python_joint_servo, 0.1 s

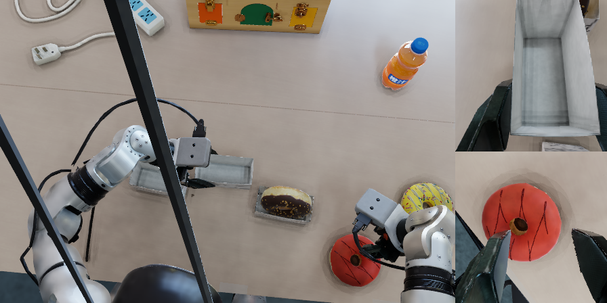R joints -65 -84 67 18 31 26 80, 243 -282 77, -9 29 -95, 87 -45 -22, 51. L joints -52 49 -33 -3 -25 38 -61, 296 37 83, 10 -75 -65, -99 -12 0, 54. Camera 94 -48 917, 28 7 -96, 25 -97 0
right.servo_j([-1.129, -1.462, 1.162, 0.310, 0.533, 0.452, 1.399])
right.gripper.move(0.051)
left.servo_j([-0.899, 0.850, -0.584, -0.058, -0.438, 0.657, -1.064])
left.gripper.move(0.054)

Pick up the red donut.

right.servo_j([-1.137, -1.468, 1.172, 0.325, 0.518, 0.471, 1.417])
right.gripper.move(0.050)
left.servo_j([-0.867, 0.871, -0.578, -0.117, -0.454, 0.655, -1.069])
left.gripper.move(0.051)
